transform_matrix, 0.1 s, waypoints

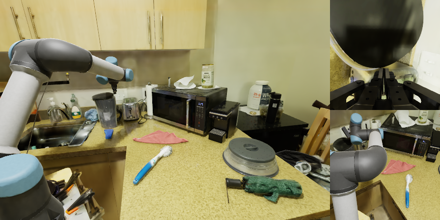R 640 -575 286, 54 -20 -82, 77 -28 57, 1. Camera -520 -94 542, 71 -62 -33, -66 -75 -2
matrix: 0.342 0.772 0.536 0.640 0.940 -0.280 -0.196 -0.575 -0.001 0.570 -0.821 0.286; gripper: 0.001

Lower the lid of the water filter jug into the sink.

matrix: 0.341 0.770 0.539 0.645 0.940 -0.279 -0.197 -0.551 -0.001 0.574 -0.819 0.276; gripper: 0.000
